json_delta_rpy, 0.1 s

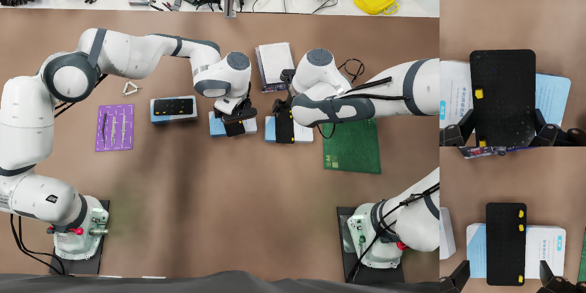R 378 -228 109, 0 1 -100, 1 -100 -1, 88. L 392 -6 59, -2 2 -100, -28 96 3, 74. Camera -150 25 1118, 36 1 -93, 3 -100 0

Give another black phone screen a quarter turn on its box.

{"right": {"position": {"x": 0.0, "y": -0.3, "z": 0.1}}, "left": {"position": {"x": 0.4, "y": -0.6, "z": -1.1}, "rotation": {"roll": 0.1, "pitch": 0.0, "yaw": -2.3}, "grip": 0.72}}
